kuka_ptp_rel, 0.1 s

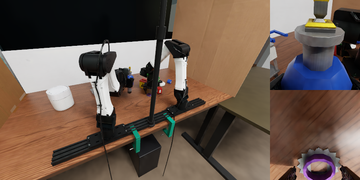R joints 16 102 53 -40 0 60, 277 -172 18, 1 0 -100, -70 -71 0, 47. L joints -34 87 19 62 15 0, 299 -2 184, 65 -75 -10, -75 -66 1, 54. Camera -386 284 528, 77 -37 -51, -43 -90 0

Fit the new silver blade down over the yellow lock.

R: PTP_REL {A1 -0.05, A2 -0.09, A3 -0.18, A4 0.21, A5 0.08, A6 -0.18}
R: GRIP(43.3)
L: GRIP(41.4)
